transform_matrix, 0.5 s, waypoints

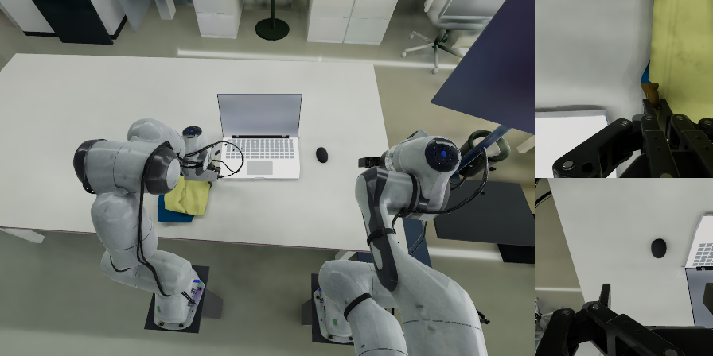R 352 -364 404, 48 -2 -88, -1 100 -3, 88. L 470 270 33, 0 0 -100, -3 100 0, 10. Camera -126 -42 1129, 49 3 -87, 7 -100 0
right matrix: -0.876 -0.006 0.482 0.352 -0.020 1.000 -0.023 -0.364 -0.482 -0.030 -0.876 0.404; gripper: 0.088
left matrix: -0.999 -0.034 0.000 0.470 -0.034 0.999 -0.002 0.270 0.000 -0.002 -1.000 0.033; gripper: 0.010

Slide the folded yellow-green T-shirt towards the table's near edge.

left matrix: -1.000 -0.031 0.001 0.467 -0.031 1.000 0.000 0.271 -0.001 0.000 -1.000 0.037; gripper: 0.000
